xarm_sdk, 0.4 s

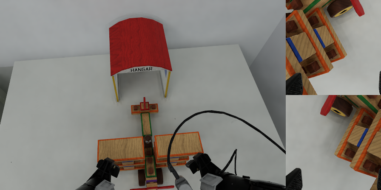R 127 -120 168, 38 24 -89, 78 44 45, 74. L 143 114 167, 41 -24 -88, -75 46 -48, 74. Camera 31 36 772, 50 -6 -86, -11 -99 0
right.set_servo_cartesian([126.7, -119.7, 168.3, 153.4, -1.4, 120.0])
right.set_gripper_position(670)
left.set_servo_cartesian([143.0, 113.6, 167.1, -151.6, 0.3, -121.1])
left.set_gripper_position(670)

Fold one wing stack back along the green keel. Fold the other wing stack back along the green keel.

right.set_servo_cartesian([137.5, -115.4, 173.2, 150.2, 0.1, 121.3])
right.set_gripper_position(680)
left.set_servo_cartesian([142.8, 113.4, 166.9, -151.6, 0.4, -121.1])
left.set_gripper_position(679)
